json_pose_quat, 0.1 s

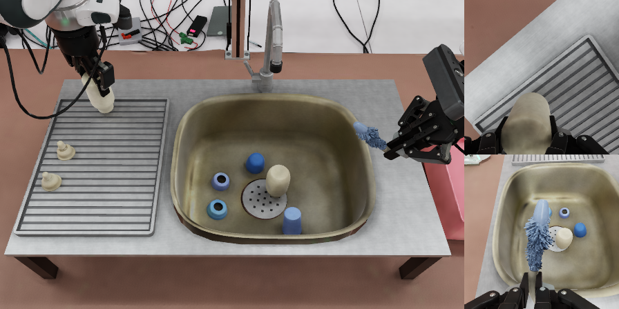R 390 -268 317, -1 57 -82, 100 2 0, 12. L 588 314 264, 1 3 -100, -60 -80 -3, 51. Camera -1 7 873, 56 1 -83, 2 -100 0
{"right": {"position": [0.390, -0.268, 0.317], "rotation": [0.214, -0.669, -0.680, -0.209], "gripper": 0.012}, "left": {"position": [0.588, 0.314, 0.264], "rotation": [0.014, -0.948, 0.318, 0.001], "gripper": 0.051}}

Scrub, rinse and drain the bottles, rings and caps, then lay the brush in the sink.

{"right": {"position": [0.390, -0.268, 0.316], "gripper": 0.000}, "left": {"position": [0.577, 0.311, 0.255], "rotation": [0.008, -0.942, 0.335, 0.008], "gripper": 0.012}}
